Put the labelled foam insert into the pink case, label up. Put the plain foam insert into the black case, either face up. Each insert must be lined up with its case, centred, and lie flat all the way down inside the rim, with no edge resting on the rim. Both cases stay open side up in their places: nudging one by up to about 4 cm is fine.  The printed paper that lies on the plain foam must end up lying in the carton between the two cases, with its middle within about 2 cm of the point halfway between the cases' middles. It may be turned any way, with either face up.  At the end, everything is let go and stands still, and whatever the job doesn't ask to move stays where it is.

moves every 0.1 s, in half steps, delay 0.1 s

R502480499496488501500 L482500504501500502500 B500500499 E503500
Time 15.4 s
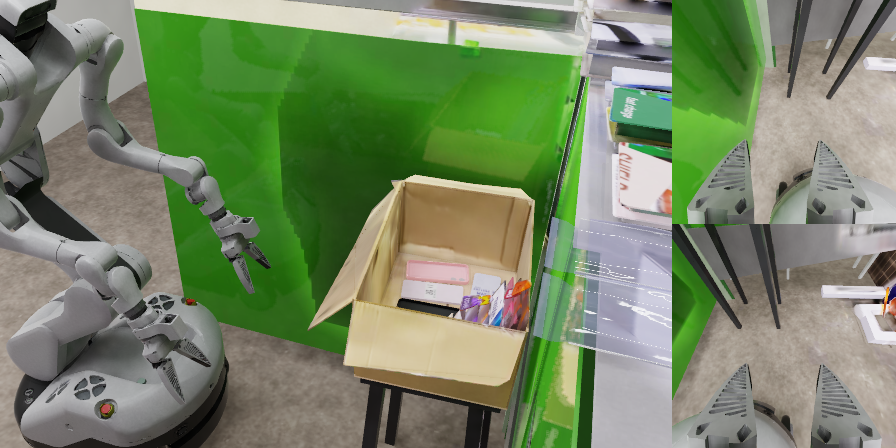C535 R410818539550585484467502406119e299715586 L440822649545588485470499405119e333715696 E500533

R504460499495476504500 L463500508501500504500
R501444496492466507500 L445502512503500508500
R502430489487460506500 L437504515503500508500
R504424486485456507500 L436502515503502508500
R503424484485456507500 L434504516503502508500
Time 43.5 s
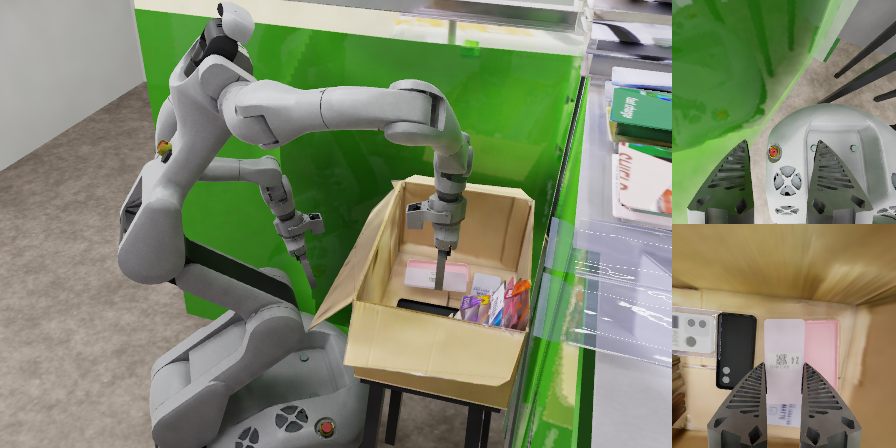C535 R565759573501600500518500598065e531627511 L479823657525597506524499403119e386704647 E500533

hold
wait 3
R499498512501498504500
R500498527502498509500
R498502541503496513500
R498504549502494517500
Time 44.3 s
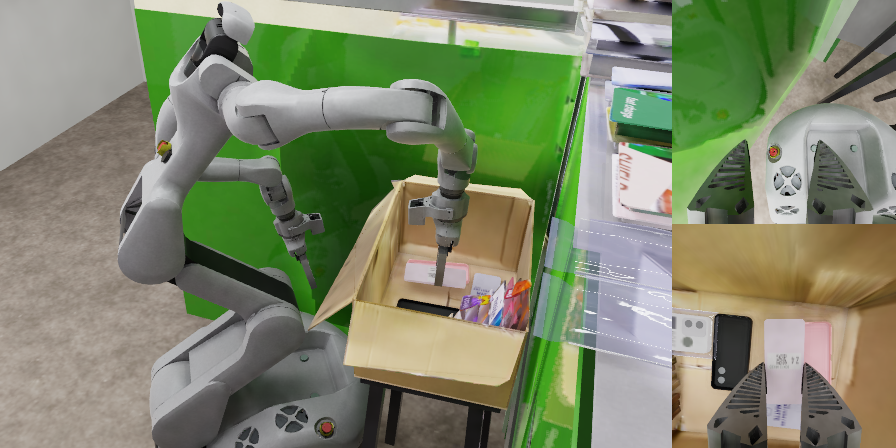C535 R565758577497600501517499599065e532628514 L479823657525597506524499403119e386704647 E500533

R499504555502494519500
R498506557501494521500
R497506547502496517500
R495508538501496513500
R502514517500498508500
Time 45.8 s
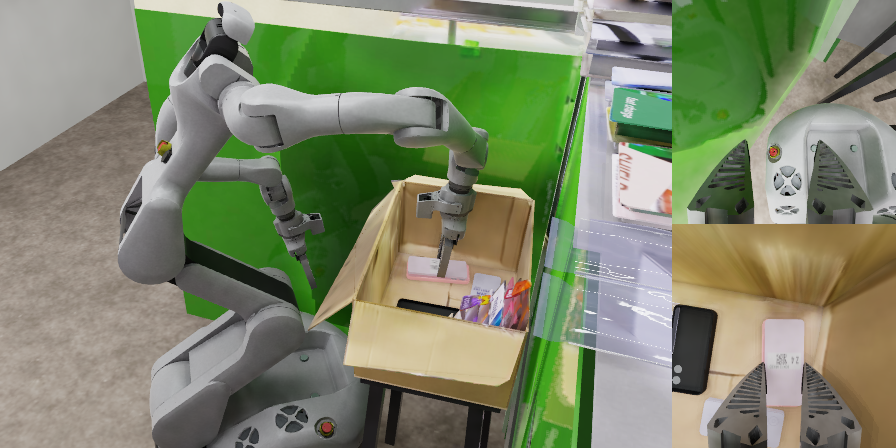C535 R569764592493600502512499599065e537637529 L479823657525597506524499403119e386704647 E500533

R510508494499500489500
R508504494498500491500
R508504494498502491500
R508504494499502494508
R508502494499500496508
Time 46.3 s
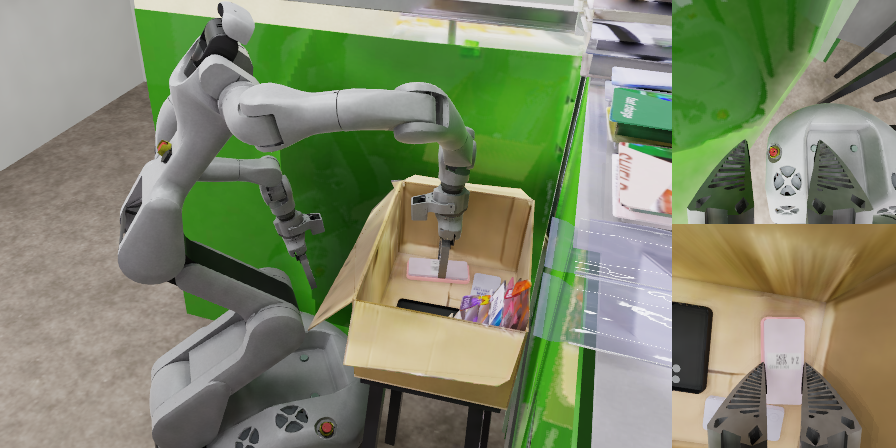C535 R570765592500600501513499599066e537635528 L479823657525597506524499403119e386704647 E500533

R506502493499500498506
R506502493
R506504493
R506504493
R503504495
R503504495
R504504493
R504504493
R504504493
R504504493
R504504493
R503502495
R503502497
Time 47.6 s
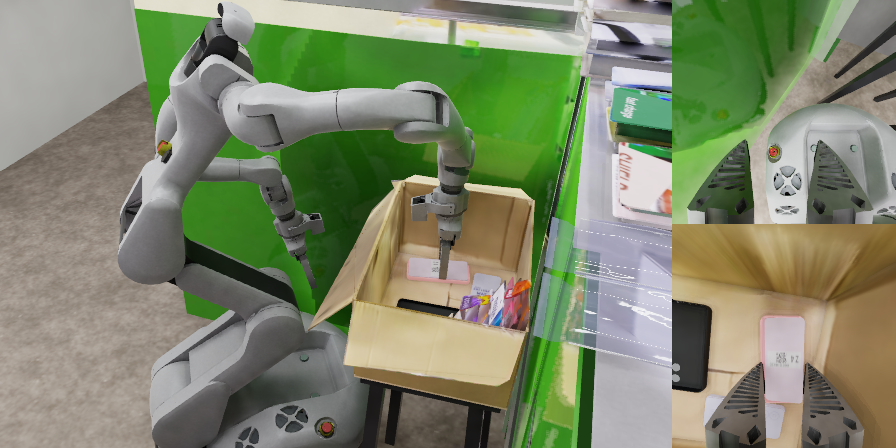C535 R570765591501600501513499599071e537634527 L479823657525597506524499403119e386704647 E500533

R503502497
R503502497
R503502497
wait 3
R501500496
R501500494
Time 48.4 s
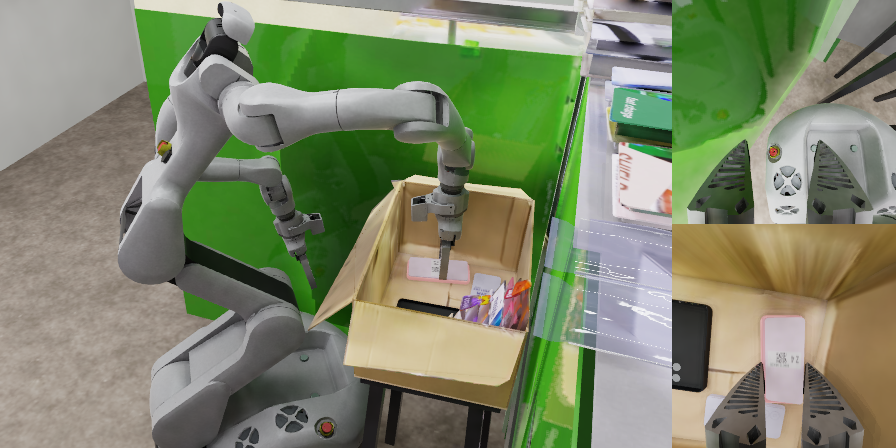C535 R570765591501600500513499599071e537634527 L479823657525597506524499403119e386704647 E500533

R500500492
R499500494
R499500496
R499500496
hold
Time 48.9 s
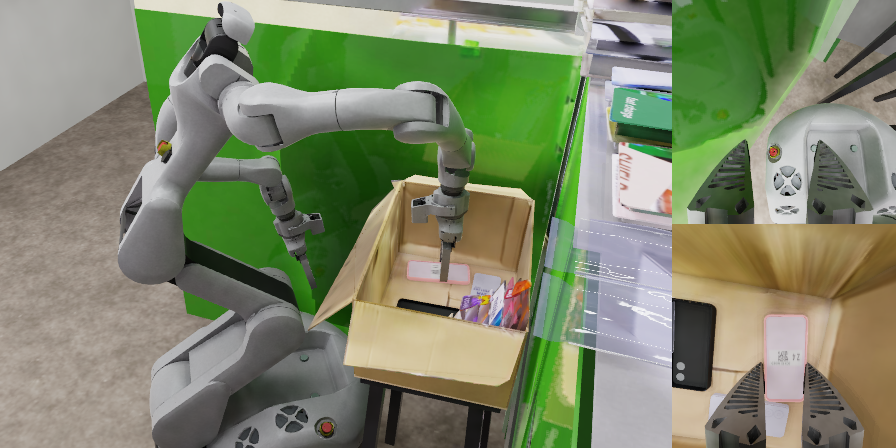C535 R570765589502600500513500599072e537633526 L479823657525597506524499403119e386704647 E500533

hold
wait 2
R500482500
R500464500
R505464495501518502460
R508474492501534502460
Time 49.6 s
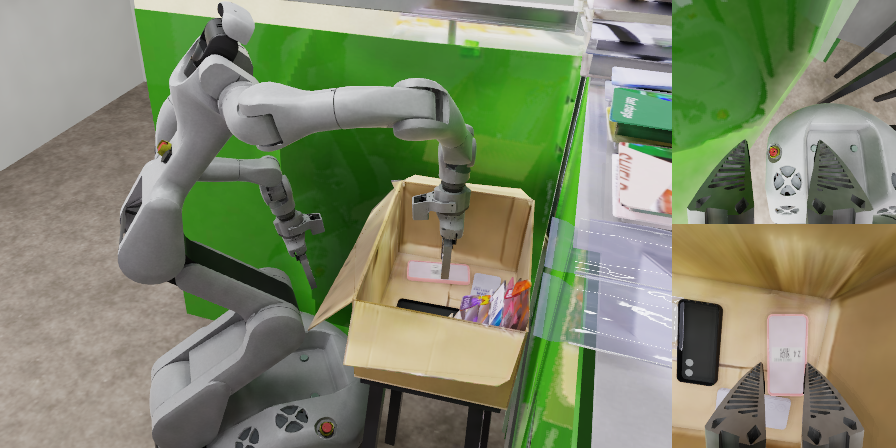C535 R571761588502600500515500599063e536631524 L479823657525597506524499403119e386704647 E500533

R520486486500552500471
R522492485500562498500
R524496479502566499500
R522498477502566500500e495524478
R523500475502566500500e497528481
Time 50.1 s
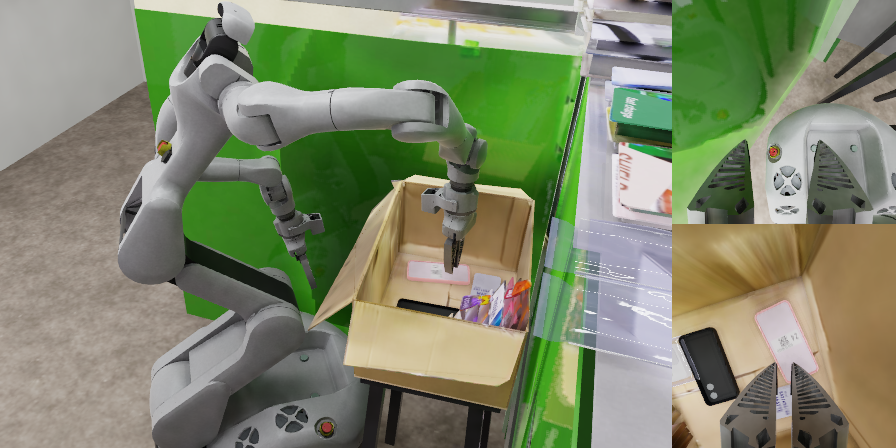C535 R575758583502600500560499580024e535631520 L479823657525597506524499403119e386704647 E500533

R516506469500568502500
R517504471500566502500
R521502472501566502500
R523504475502568500500
R524504479500568500500
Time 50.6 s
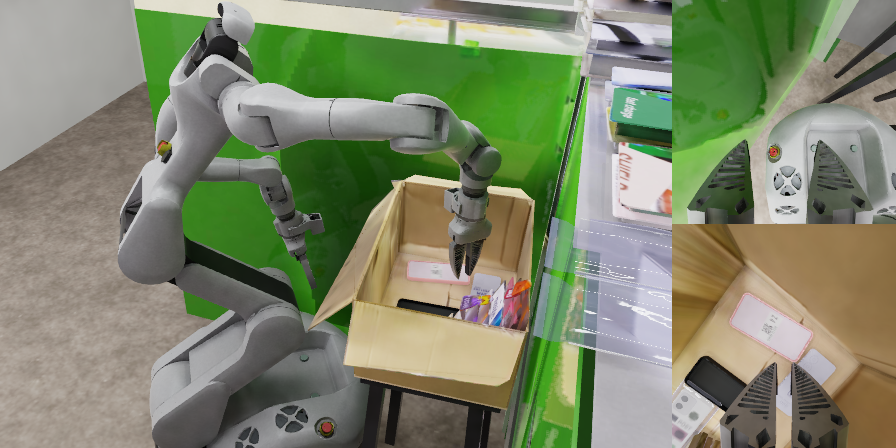C535 R580758576501600500594499533024e534637518 L479823657525597506524499403119e386704647 E500533

R521504481500562502500
R519506482500560502500e501544511
R514506485500550502500e500542508
R503512478499542504500
R503508488500530502500
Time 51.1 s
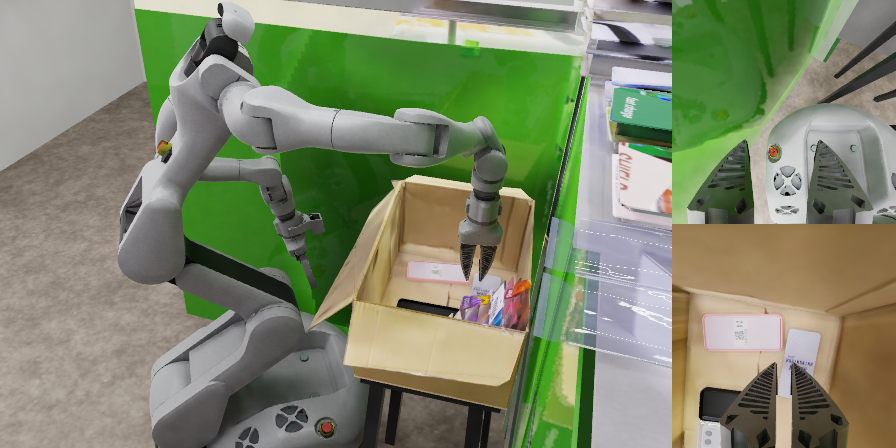C535 R586758572501600500599499483024e535644520 L479823657525597506524499403119e386704647 E500533

R504506493500520500500
R498504500501510502500
R497502503
R497502505
R496502507
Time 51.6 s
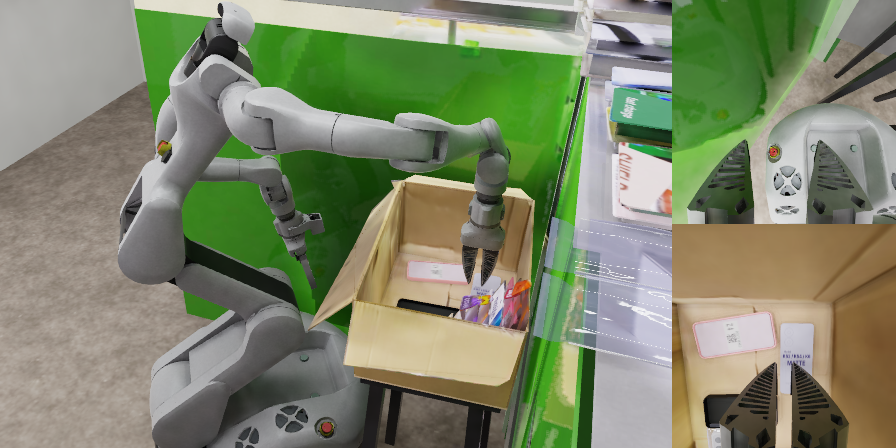C535 R587759570500600499596500471024e535647521 L479823657525597506524499403119e386704647 E500533

R496502507
R497502505
R497502505
R496502507
R496502507
R496502507
R496502507
R496502507
R499500506
R501500506
R501500504
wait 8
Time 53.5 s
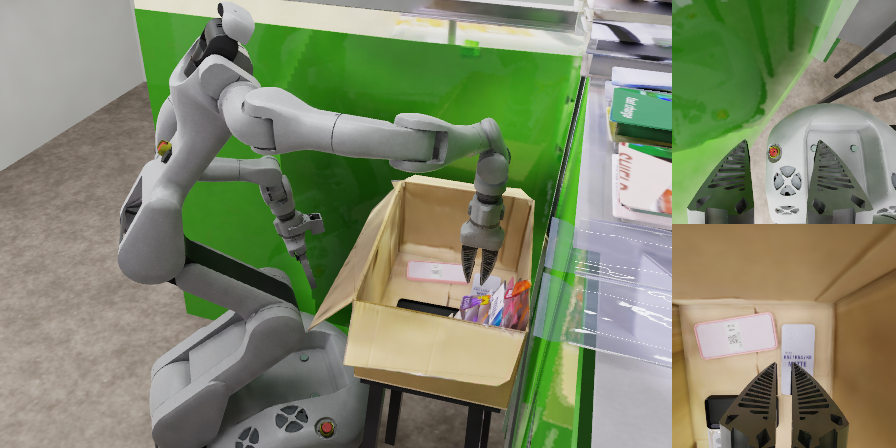C535 R587759571500600500596500471024e535647521 L479823657525597506524499403119e386704647 E500533

hold
R498514501
R497528503
R500532502
R500530500
R502524500
R502520499
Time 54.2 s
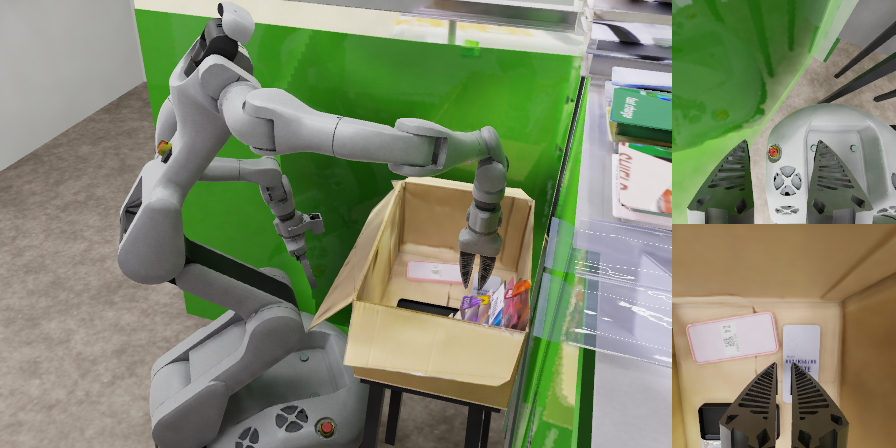C535 R586764571499600500596501471024e534650522 L479823657525597506524499403119e386704647 E500533

R502512499499500498476
R505506497499500498476e502492500
R499502498500500500493e502490500
R503500497498500500493
R501502494498500500493
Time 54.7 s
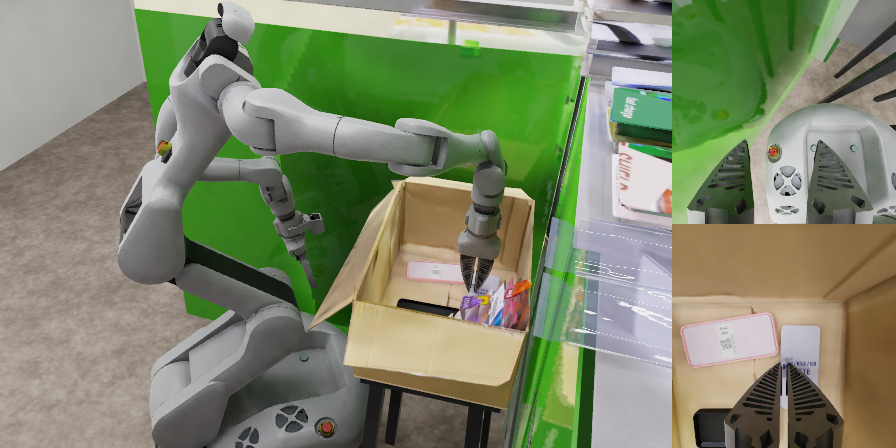C535 R586766572500600501596500471008e534650522 L479823657525597506524499403119e386704647 E500533

R501502494
R502502492
R502502492
R502502492
R502502492
R502502492
R501502494
R501502496
hold
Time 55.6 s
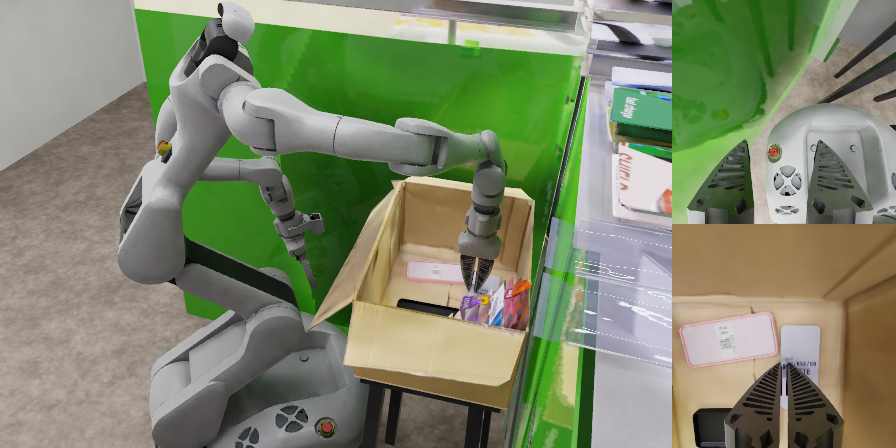C535 R586766572500600500596500471008e535650522 L479823657525597506524499403119e386704647 E500533

R500482498
R500464498
R500438500
R498422500
R486426499500488500493
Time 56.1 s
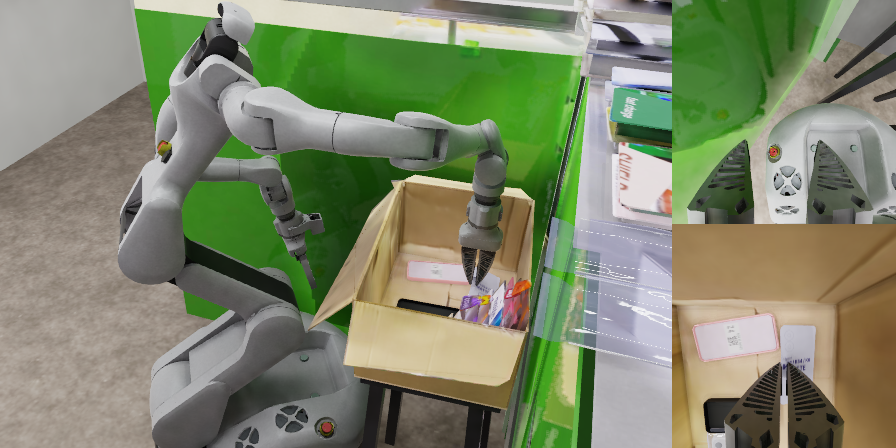C535 R586758571500600500596500471008e535645521 L479823657525597506524499403119e386704647 E500533

R476440498500476500493
R477460501502458499493
R482474508502444499493
R477484511502438500493e488456472
R475486510502436500493
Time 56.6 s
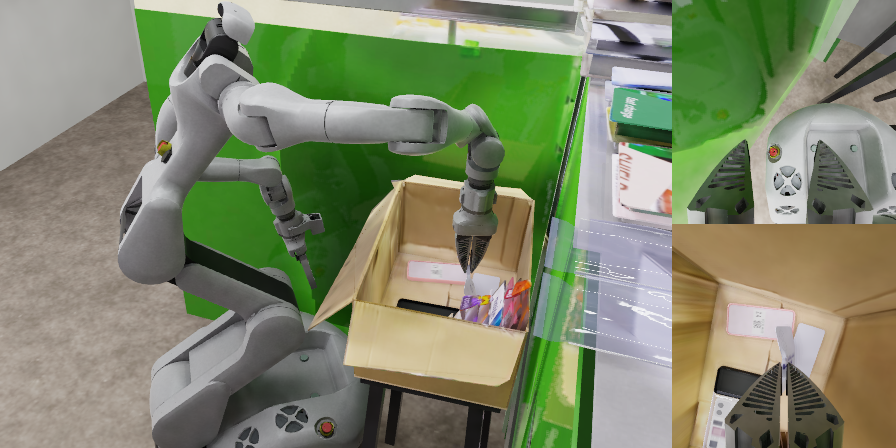C535 R580749570500600499600500503008e533634514 L479823657525597506524499403119e386704647 E500533

R473490510504436501493
R469492511504438501493
R465496508502438500493
R464496505502438500493
R464498505502438500493
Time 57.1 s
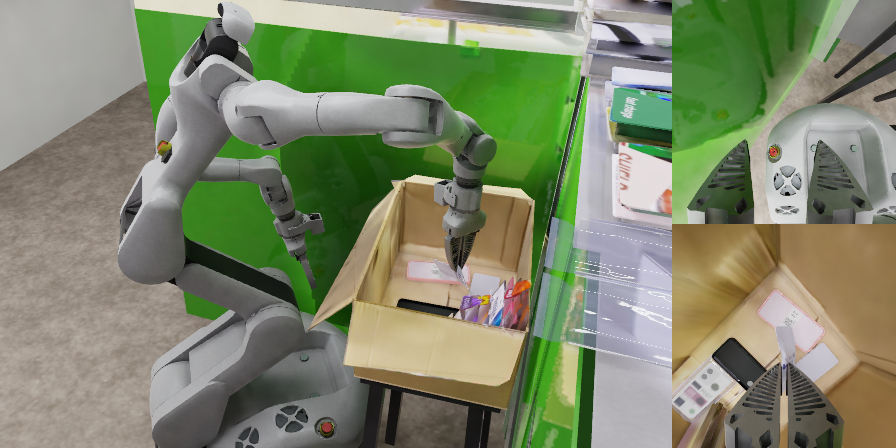C535 R573748570501600499583500556008e530627507 L479823657525597506524499403119e386704647 E500533

R464498505502438500493e487500476
R462498503500438500493e488502481
R460500503501438502493
R463502501500444502493
R471500501500452502493
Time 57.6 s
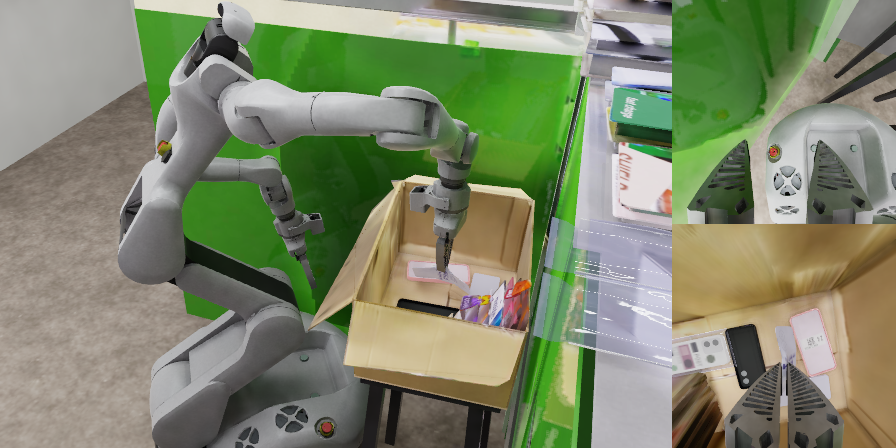C535 R565748570501600500542500591008e527626503 L479823657525597506524499403119e386704647 E500533

R479498503502466500493
R487498503500476500493
R493498502500488500493
hold
hold
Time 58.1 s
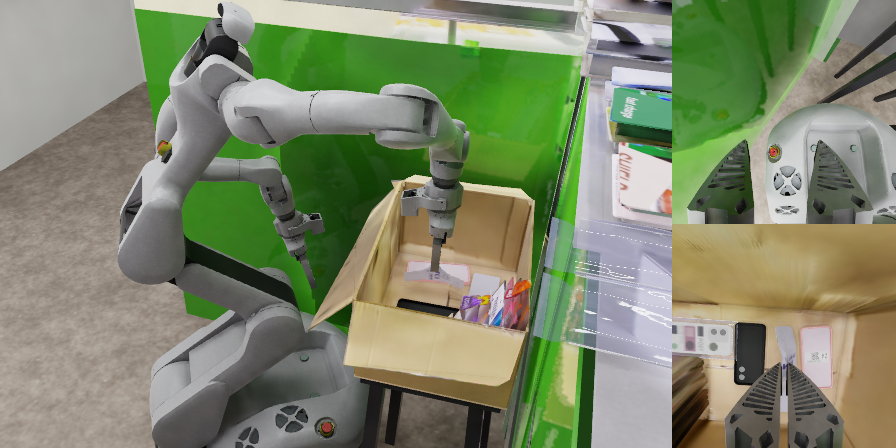C535 R561748570501600500521500598008e526625502 L479823657525597506524499403119e386704647 E500533

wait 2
R499518498
R498534493
R492548482
R494552474
R497548472
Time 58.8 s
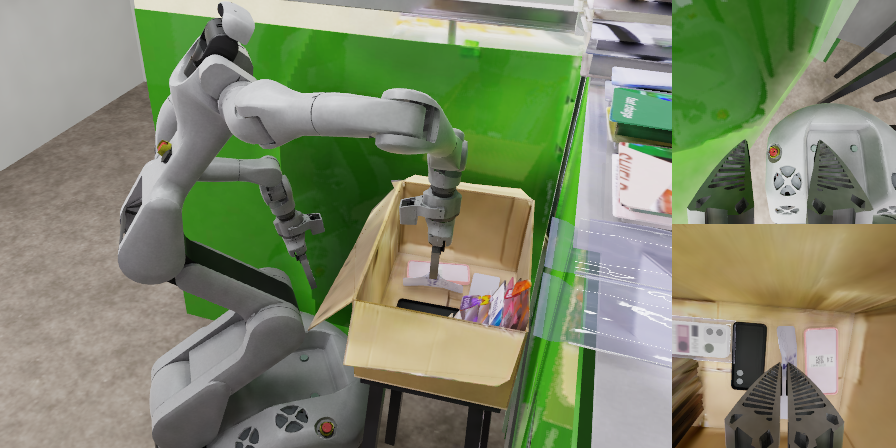C535 R560754568501600500520500598008e526627502 L479823657525597506524499403119e386704647 E500533

R497544479
R497540481
R498538485
R501532488
R500528490
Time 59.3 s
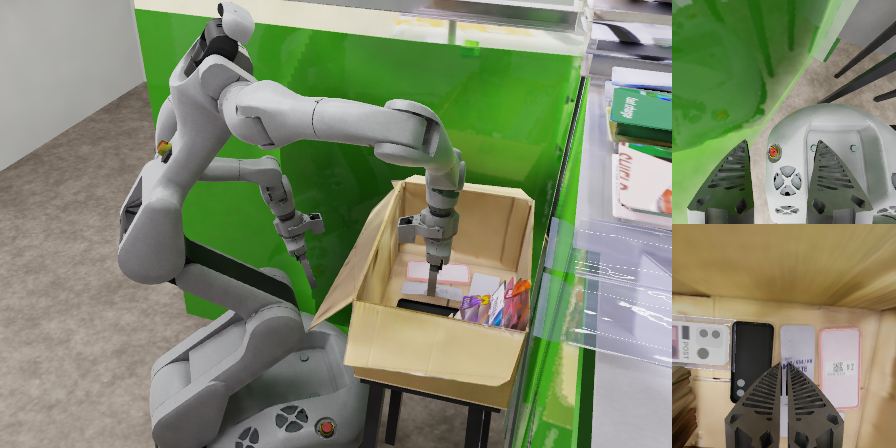C535 R559764563501600501520499598008e526631500 L479823657525597506524499403119e386704647 E500533

R499518494500500500514
R501510496500500500511
R502504499500500500510
R500504498
hold
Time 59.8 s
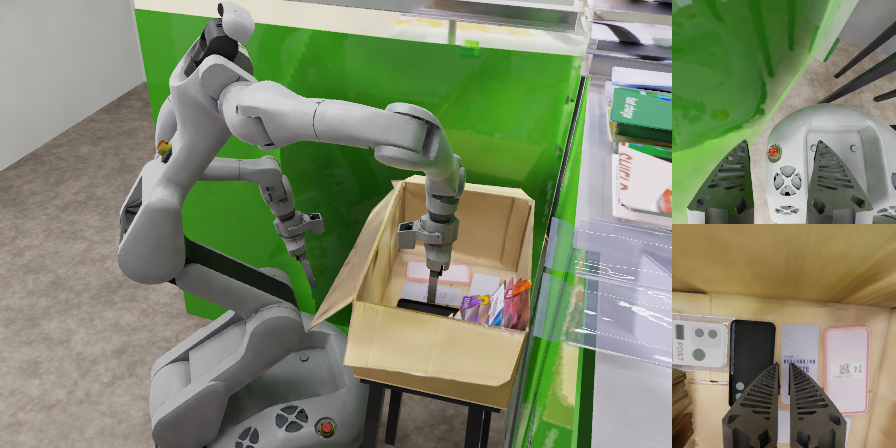C535 R559766563501600501520499598017e526633500 L479823657525597506524499403119e386704647 E500533

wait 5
R500480500
R502458500
R516454504500518500540
R530464505500538500540
R549478510499556498540
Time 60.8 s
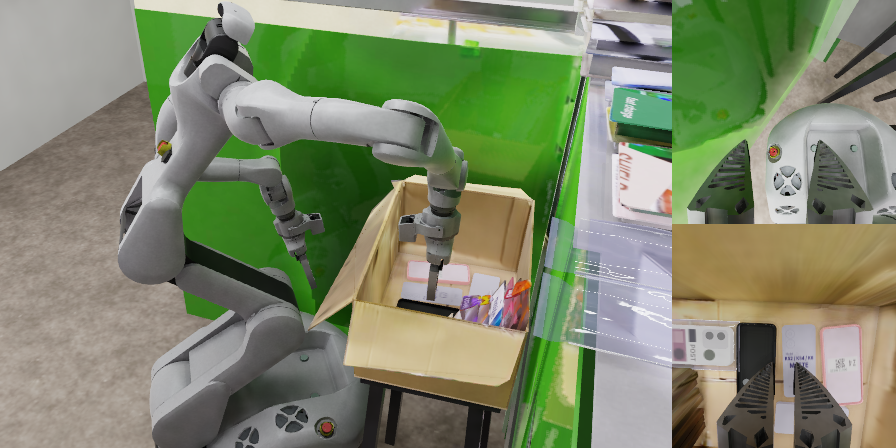C535 R560761562500600500528500596044e525631500 L479823657525597506524499403119e386704647 E500533

R558490508499568498521
R556500506498572500511
R554502505498574500500
R554502505498574500500e517538525
R554504505498572500500e518542529
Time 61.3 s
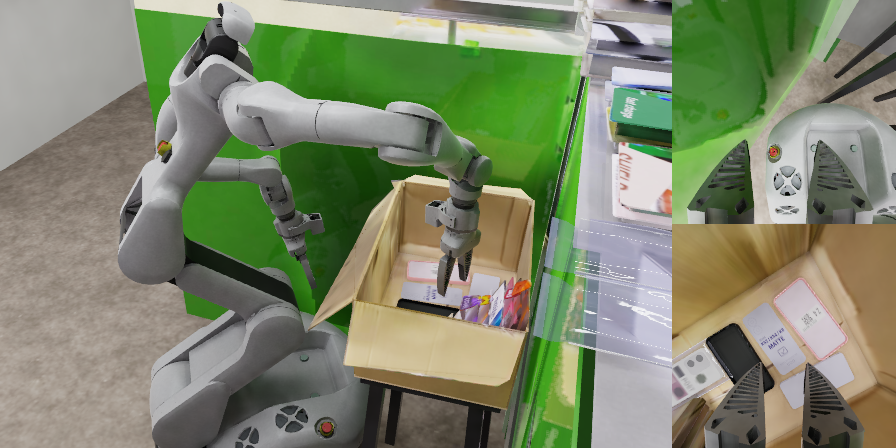C535 R573758566501600501577499563073e528634504 L479823657525597506524499403119e386704647 E500533

R546510499499574504500
R547508501500574502500
R549506504498572500500
R547506503498568501500
R536506503498558501500
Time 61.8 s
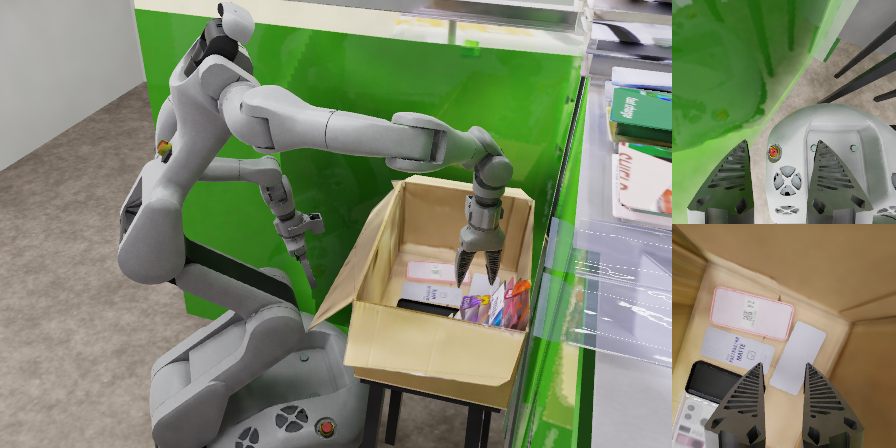C535 R587758568501600501600499504073e532643513 L479823657525597506524499403119e386704647 E500533

R530506503498548501500
R518504502500534502500
R510504502500524502500
R501502502500512502500
hold
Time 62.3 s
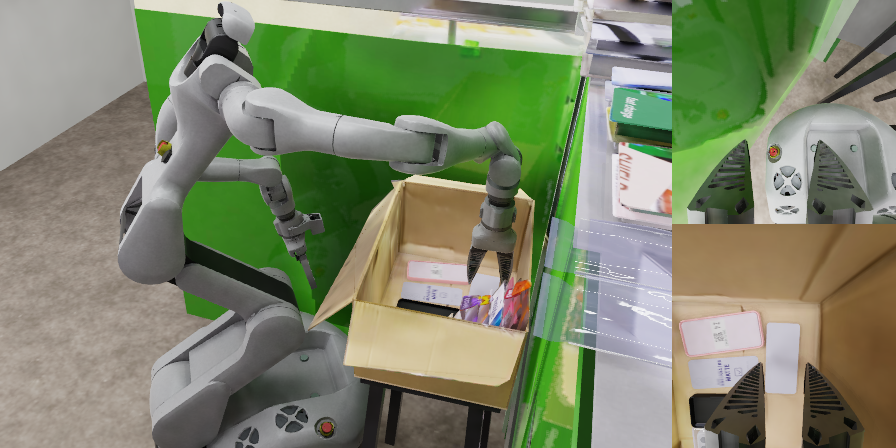C535 R593759568501600500596499472073e535648522 L479823657525597506524499403119e386704647 E500533

R497498503
hold
R497498503
R497500503
R497500503
R495498503
R495498503
R497498503
R497498503
R497498503
R497498503
R495510505
R490522506501504502500
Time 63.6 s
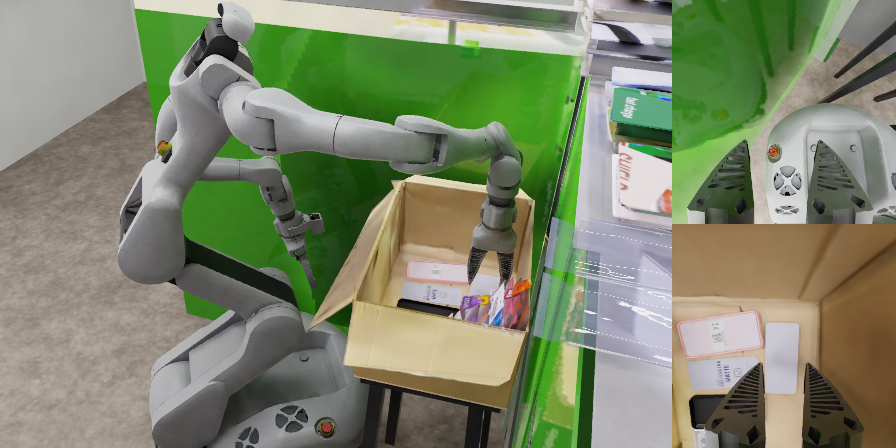C535 R593759568501600499596499471073e535649523 L479823657525597506524499403119e386704647 E500533

R492526506
R493526504
R496524507
R498522508
R498518508
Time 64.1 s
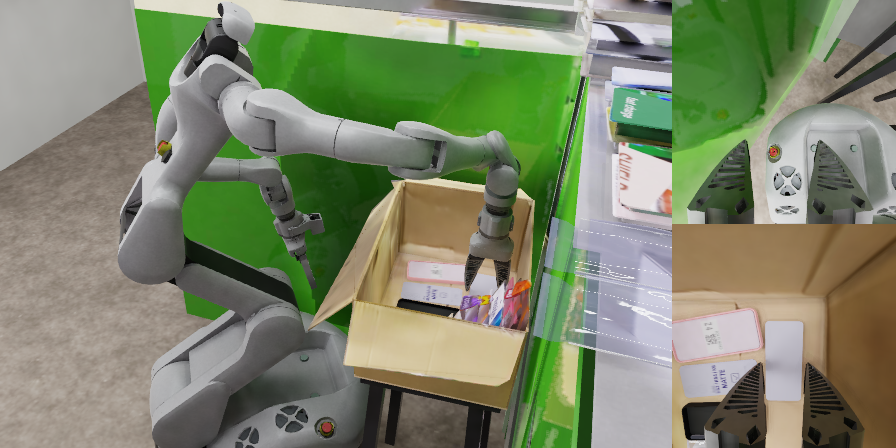C535 R592765568500600499595500470073e534652524 L479823657525597506524499403119e386704647 E500533

R501514506
R500508508
R501502506
R501498506
R501498506
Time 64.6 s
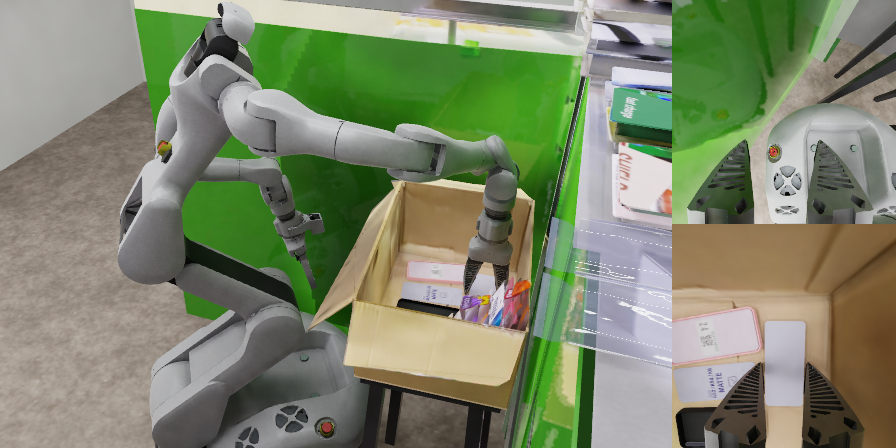C535 R592768568499600499595500470073e534654524 L479823657525597506524499403119e386704647 E500533

R502498507
R502498507
R501498506
R501498506
R501498506
R501498506
R501498506
R501498506
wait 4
R500500500500502500490
R500502500500502500490
